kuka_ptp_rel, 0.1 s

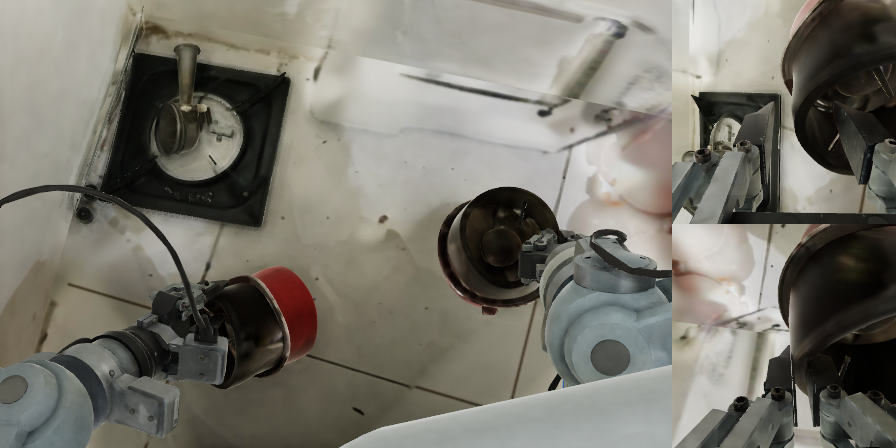R joints -2 36 -89 130 -74 -22 -79, 292 -212 237, 46 -16 -88, 21 97 -7, 8. L joints 84 -46 -9 -105 45 -10 33, 310 142 141, 38 -52 -76, -78 27 -57, 38. Camera 105 53 1209, 24 -5 -97, -20 -98 0

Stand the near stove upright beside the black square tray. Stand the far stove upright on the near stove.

R: GRIP(0.0)
L: PTP_REL {A1 -0.49, A2 -0.46, A3 0.39, A4 0.52, A5 0.27, A6 -0.03, A7 0.00}
